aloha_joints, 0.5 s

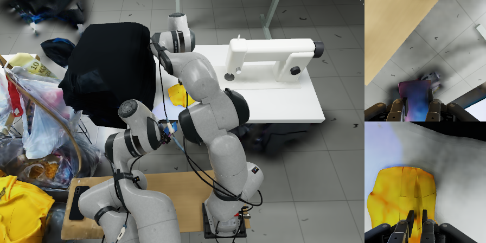R joints 42 24 -29 -87 13 96 -97, 582 -30 810, -19 -2 -98, 94 29 -19, 18. L joints 23 -79 -42 -165 -56 95 -122, 260 51 806, 15 -24 -96, 71 70 -7, 31. Camera -149 -38 1696, 48 1 -88, -2 -100 -2
[0.404, -1.374, -0.727, -2.872, -0.983, 1.655, -2.135, 0.35, 0.728, 0.415, -0.513, -1.515, 0.223, 1.680, -1.692, 0.20]

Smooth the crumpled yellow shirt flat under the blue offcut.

[0.404, -1.374, -0.727, -2.872, -0.983, 1.655, -2.135, 0.00, 0.743, 0.373, -0.514, -1.581, 0.206, 1.708, -1.685, 0.20]
